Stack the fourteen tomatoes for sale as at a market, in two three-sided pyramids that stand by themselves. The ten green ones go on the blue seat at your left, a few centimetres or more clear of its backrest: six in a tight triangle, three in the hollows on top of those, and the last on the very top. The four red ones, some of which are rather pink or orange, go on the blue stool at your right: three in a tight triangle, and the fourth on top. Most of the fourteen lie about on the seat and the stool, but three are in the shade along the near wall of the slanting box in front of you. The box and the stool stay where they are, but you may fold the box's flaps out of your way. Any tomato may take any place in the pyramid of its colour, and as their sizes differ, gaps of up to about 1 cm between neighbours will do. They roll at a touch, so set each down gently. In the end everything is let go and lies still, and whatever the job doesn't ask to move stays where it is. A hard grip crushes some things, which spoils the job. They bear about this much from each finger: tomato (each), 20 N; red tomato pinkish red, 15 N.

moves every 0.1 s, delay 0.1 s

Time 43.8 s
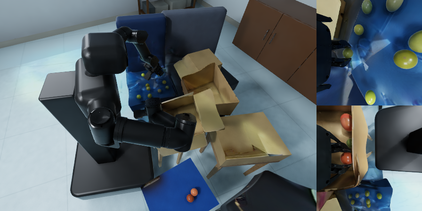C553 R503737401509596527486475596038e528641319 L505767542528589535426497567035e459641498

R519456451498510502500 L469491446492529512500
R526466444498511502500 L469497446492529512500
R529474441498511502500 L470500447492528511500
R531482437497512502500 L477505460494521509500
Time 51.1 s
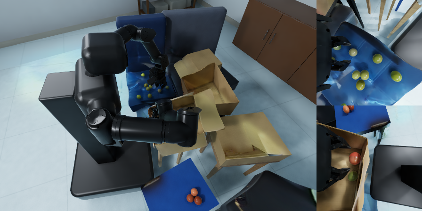C553 R511743374503599487475514596062e530629322 L507769500500600501426499567053e471636491

R496524495 L500519498
R498517496 L500514498
R500509499500500500487 L501506498499500499476
R500503499500500500487 L500501498499500499476
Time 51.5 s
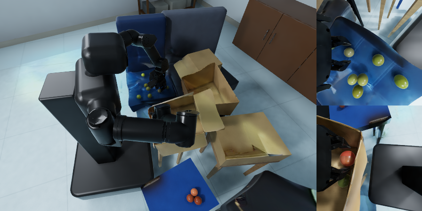C553 R509751372503599487475514596061e530635324 L507775500500600501426499567049e472643488

R500500500500499500491 L500500499499500500483
L501499499499500500495
R499486501 L499487500500499500495
R499473503e501486491 L498475500500497500495
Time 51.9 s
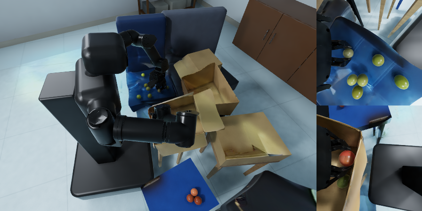C553 R509751372503599486475514596052e530634323 L507775499500600500426500567033e471642489

R501452507e501473485 L484471519500490500506
R501438508 L468474533499484500500
R509437497503499499500 L456487544500481501500
R517444483504499499500 L457496544500481501500
